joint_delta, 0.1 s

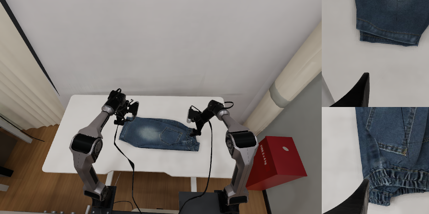R joints 8 114 -81 28 63 -84, 370 -158 160, -6 41 -91, 98 -16 -14, 99. L joints -14 106 -89 10 70 77, 399 251 231, 16 13 -98, -98 8 -15, 99. Camera -106 -8 1071, 56 4 -83, 4 -100 -2

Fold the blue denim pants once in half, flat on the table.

done
